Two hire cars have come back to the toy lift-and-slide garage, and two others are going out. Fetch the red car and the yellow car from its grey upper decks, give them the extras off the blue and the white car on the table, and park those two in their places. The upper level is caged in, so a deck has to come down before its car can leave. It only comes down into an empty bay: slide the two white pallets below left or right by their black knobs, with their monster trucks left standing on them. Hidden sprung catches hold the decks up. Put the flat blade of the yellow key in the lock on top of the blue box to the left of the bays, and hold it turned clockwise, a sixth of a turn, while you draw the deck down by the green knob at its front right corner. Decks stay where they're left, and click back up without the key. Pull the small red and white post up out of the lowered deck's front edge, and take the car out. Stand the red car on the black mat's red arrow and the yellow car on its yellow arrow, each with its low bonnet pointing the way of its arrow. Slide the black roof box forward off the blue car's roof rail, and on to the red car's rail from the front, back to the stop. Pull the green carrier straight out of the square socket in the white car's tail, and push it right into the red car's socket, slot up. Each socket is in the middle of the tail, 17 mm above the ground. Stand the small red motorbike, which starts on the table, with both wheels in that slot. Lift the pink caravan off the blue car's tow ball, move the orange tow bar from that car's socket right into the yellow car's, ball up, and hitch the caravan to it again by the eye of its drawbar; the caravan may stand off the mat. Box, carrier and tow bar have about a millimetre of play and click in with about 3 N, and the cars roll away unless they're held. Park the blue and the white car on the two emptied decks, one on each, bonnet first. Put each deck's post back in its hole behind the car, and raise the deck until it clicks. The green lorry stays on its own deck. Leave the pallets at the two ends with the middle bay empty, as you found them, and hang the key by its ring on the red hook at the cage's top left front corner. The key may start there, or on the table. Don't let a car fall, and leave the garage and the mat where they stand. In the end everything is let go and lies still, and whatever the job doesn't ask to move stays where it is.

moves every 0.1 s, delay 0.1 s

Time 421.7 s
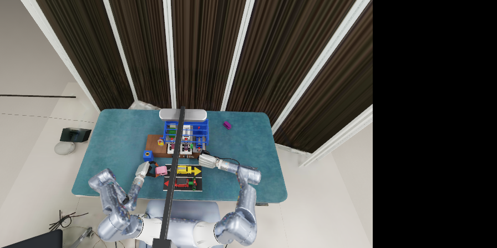C555 R530781391498579561400501495016e574709330 L453798370580558514484499599055e404719330

R500455500
R500455501
R500462501
R500468500
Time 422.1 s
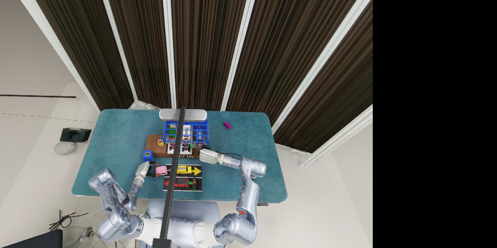C555 R530765391498579561400501495016e574692333 L453798370580558514484499599055e404719330

R500475500
R500479501
R500484501
R500487500
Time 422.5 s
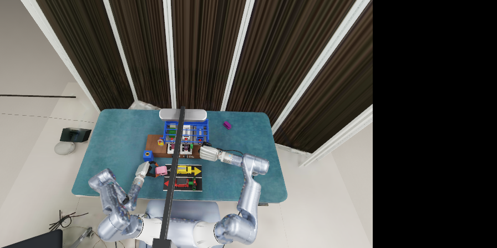C555 R530757391498579561400501495016e574684332 L453798370580558514484499599055e404719330

R500492500
R500495500
R500496500
R500496500
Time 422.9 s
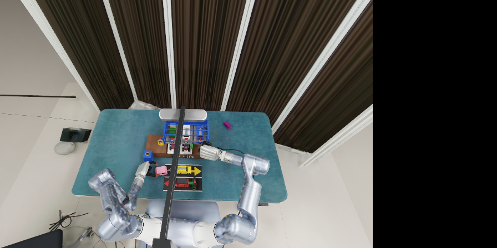C555 R530755391498579561400501495016e574682332 L453798370580558514484499599055e404719330

R500496500
R500496501
R500496501
R499496500
R499496500
R500496500
R500496500
R500496500
R500496501
R500496501
R499496500
R499498500
R500501500
R499502500
R500504500
R500504500
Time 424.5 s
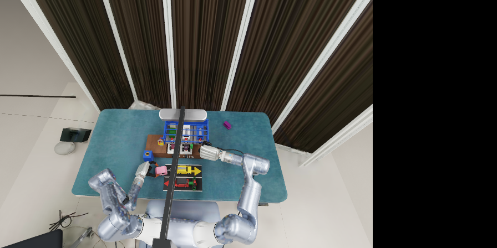C555 R530755391497579561400500495016e574682332 L453798370580558514484499599055e404719330

R499503500
R499503500
R500503500
R500503500
R499503500
R499503500
R500503500
R500503500
R499503500
R499503500
R500503500
R500503500
R499503500500500500521
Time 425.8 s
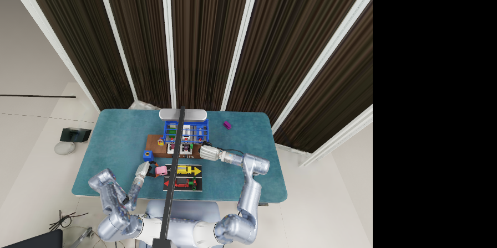C555 R530755391497579561400500495016e574683332 L453798370580558514484499599056e404719330

R499503500500500500521
R500502500500500500511
R500501501500500500505
hold
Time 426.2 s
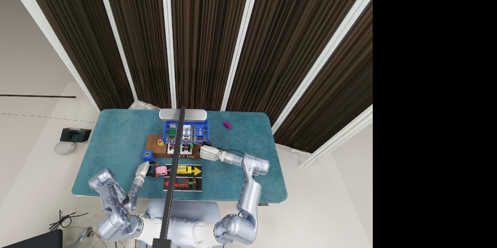C555 R529756391496579562400500495027e574683332 L453798370580558514484499599056e404719330

hold
hold
R500492493
R501482487
R496483482
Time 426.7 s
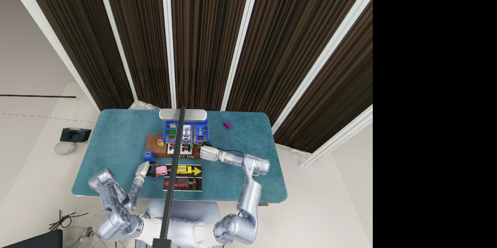C555 R529754390496579561400500495027e574682331 L453798370580558514484499599056e404719330

R489491479499501500500
R483511482497502500500
R482524490497502500500
R480530492497502500500
